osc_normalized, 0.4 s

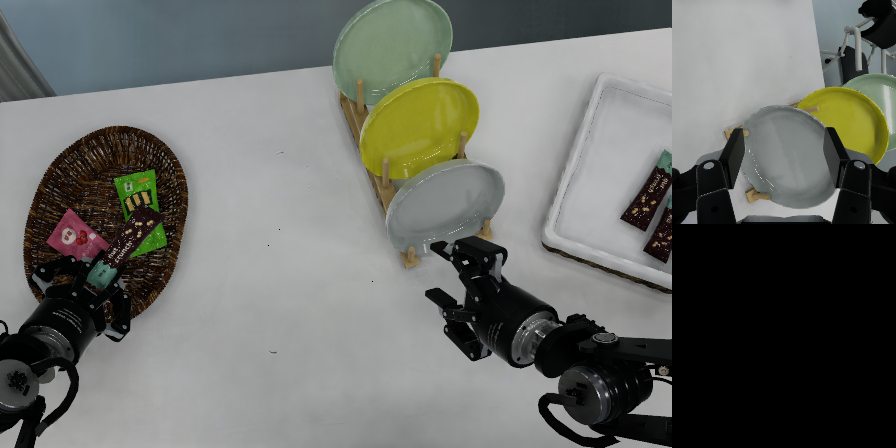R 393 -77 213, 66 46 -59, 71 -13 70, 62. L 464 339 129, 74 -26 -62, 58 71 39, 31. Camera 161 70 1130, 31 -3 -95, -10 -99 0

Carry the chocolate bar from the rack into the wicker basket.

[-0.007, -0.046, 0.004, 0.004, -0.002, -0.026, -0.43, 0.074, 0.210, -0.153, -0.152, 0.134, 0.280, 1.00]
